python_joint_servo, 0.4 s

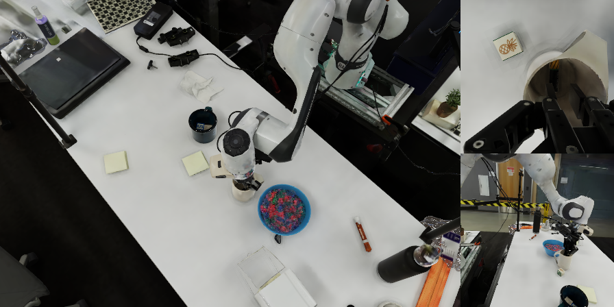R joints -9 37 11 -99 -9 129 5, 633 9 88, -13 -1 -99, -3 100 -1, 22. Camera 1008 279 1188, -35 -30 -89, -66 75 0
arm.servo_j([-0.155, 0.646, 0.191, -1.728, -0.157, 2.246, 0.093])
arm.gripper.move(0.022)

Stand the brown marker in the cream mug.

arm.servo_j([-0.174, 0.452, 0.250, -1.878, -0.115, 2.241, 0.022])
